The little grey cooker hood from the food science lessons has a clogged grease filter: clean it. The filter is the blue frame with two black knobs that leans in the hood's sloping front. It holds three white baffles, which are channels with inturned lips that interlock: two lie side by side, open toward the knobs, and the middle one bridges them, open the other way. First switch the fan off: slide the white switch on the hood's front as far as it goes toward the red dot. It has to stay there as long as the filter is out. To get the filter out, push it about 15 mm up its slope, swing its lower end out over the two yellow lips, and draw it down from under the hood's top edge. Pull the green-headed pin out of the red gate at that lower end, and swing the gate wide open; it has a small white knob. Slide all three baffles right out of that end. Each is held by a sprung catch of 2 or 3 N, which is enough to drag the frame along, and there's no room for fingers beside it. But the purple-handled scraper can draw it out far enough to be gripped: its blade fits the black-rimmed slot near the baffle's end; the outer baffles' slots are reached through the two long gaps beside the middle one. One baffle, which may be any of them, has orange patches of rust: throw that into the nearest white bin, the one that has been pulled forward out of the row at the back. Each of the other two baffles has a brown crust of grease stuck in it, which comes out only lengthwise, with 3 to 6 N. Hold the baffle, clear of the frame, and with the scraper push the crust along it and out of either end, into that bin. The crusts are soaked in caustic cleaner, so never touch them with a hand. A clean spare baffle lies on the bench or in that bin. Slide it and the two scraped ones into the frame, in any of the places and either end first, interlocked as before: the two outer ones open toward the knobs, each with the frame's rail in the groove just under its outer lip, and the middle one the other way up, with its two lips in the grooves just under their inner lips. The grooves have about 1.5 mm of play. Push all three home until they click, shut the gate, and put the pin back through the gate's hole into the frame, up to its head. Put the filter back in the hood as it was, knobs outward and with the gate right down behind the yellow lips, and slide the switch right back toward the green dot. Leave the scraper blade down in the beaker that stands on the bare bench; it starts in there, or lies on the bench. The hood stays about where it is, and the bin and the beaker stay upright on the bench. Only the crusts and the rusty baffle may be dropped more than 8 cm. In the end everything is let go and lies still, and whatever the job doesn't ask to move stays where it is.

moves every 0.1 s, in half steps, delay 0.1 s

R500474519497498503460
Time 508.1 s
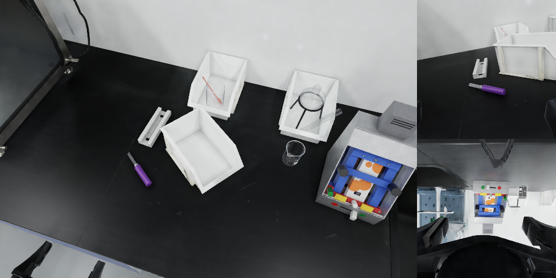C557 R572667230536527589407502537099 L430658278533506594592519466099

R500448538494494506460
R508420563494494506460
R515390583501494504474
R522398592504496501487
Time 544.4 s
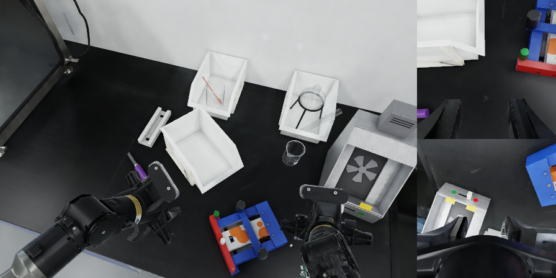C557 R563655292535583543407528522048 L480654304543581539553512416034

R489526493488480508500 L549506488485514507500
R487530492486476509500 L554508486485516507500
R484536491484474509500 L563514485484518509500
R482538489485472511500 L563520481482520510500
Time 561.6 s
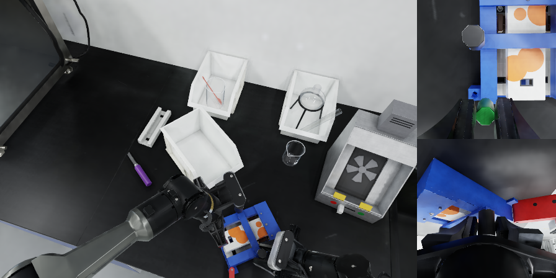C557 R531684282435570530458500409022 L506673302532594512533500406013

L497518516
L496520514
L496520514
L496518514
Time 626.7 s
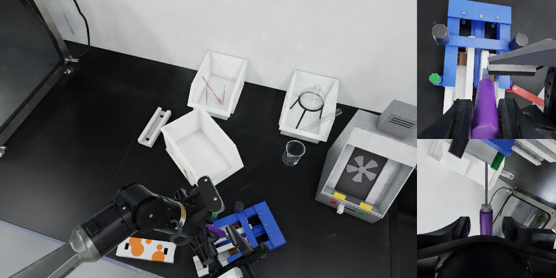C557 R505663290461509591420546461041 L502657289554584503536480409017

R499504509
R501504504
R501504504
R501502504
R501502504
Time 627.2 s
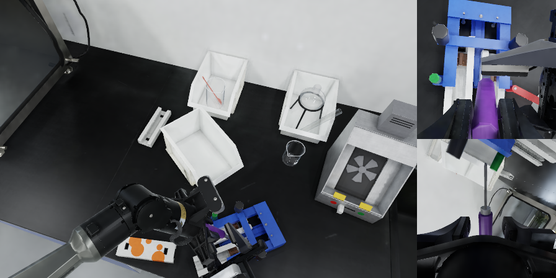C557 R505663291461509591420545461041 L502657289554584503536480409017

hold
hold
hold
hold
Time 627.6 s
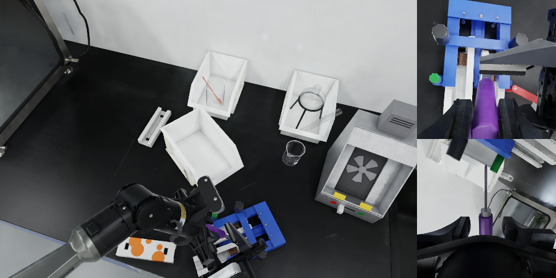C557 R505664292461510591420546461041 L502657289554584503536480409017

hold
R500498500500500500460
R502500499500500500460
R502498499500500500474
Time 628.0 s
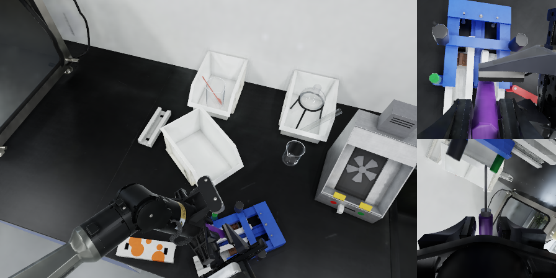C557 R505664292461511591420545460018 L502658289554584503536480409017

R499498498500498500483
R500498500500500500483
R500498500500500500483
hold
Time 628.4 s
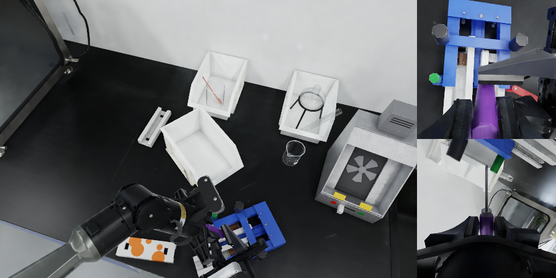C557 R505664292460511591420545460017 L502658289554584503537480409017

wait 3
L500498500500500500520
L500498500500500500520
L500498500500500500516
hold
